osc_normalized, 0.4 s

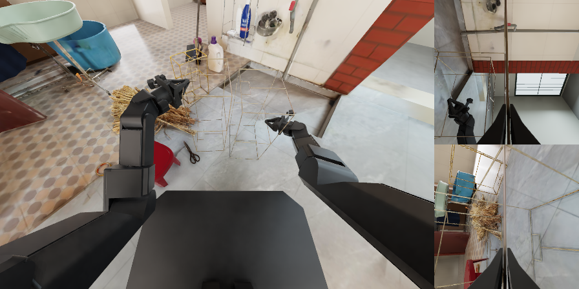R 692 -261 220, 65 67 -36, -1 -47 -88, 5. L 640 143 501, 75 -66 1, 1 3 100, 4. Base. Camera 218 26 773, 50 1 -87, 0 -100 -1

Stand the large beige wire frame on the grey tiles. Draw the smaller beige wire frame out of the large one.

[-0.010, -0.026, 0.201, -0.330, 0.121, -0.035, 1.00, -0.108, 0.306, 0.214, -0.011, 0.023, 0.087, 1.00, 0.001, 0.000, -0.003]
